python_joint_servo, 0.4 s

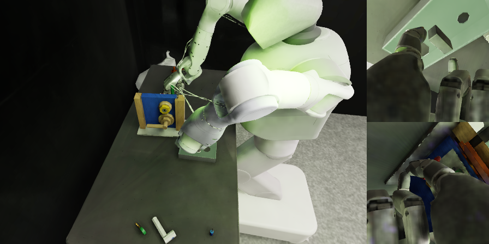R joints 120 -16 -81 97 -23 -39 10, 482 -143 81, 7 35 -93, -99 12 -3, 7, tips -45 -83 193, -44 -96 193, -29 -73 101, -9 -76 96, 11 -84 87. L joints 123 -27 -75 102 -131 -41 9, 333 124 69, 17 -10 -98, -7 -99 9, 56, tips -52 64 199, -51 130 198, -23 80 98, -2 81 92, 15 86 84. Camera 364 727 826, 4 -70 -72, -100 -5 0
right.servo_j([2.090, -0.284, -1.407, 1.689, -0.407, -0.685, 0.176])
right.gripper.move(0.007)
right.move_thumb(-0.045, -0.083, 0.193)
right.move_index(-0.044, -0.096, 0.193)
right.move_middle(-0.029, -0.073, 0.101)
right.move_ring(-0.009, -0.076, 0.096)
right.move_little(0.011, -0.084, 0.087)
left.servo_j([2.150, -0.479, -1.313, 1.783, -2.287, -0.716, 0.156])
left.gripper.move(0.056)
left.move_thumb(-0.052, 0.064, 0.199)
left.move_index(-0.051, 0.130, 0.198)
left.move_middle(-0.023, 0.080, 0.098)
left.move_ring(-0.002, 0.081, 0.092)
left.move_little(0.015, 0.086, 0.084)

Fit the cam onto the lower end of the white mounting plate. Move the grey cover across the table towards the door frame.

right.gripper.move(0.000)
left.servo_j([2.176, -0.486, -1.320, 1.802, -2.277, -0.715, 0.167])
left.gripper.move(0.058)
left.move_thumb(-0.051, 0.064, 0.199)
left.move_index(-0.050, 0.130, 0.198)
